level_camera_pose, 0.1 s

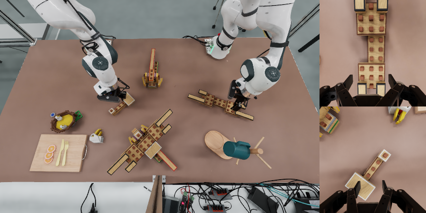R -301 822 357, -8 99 -6, -99 -7 11, 60. L 493 847 327, 1 100 -1, 37 1 93, 89. Camera 939, -2 94 34, 100 2 0
R425705339492599494401493511060 L623712332501600499537501593089

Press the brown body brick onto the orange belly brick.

R422705334487598488406491534059 L623712332501600499537501593090
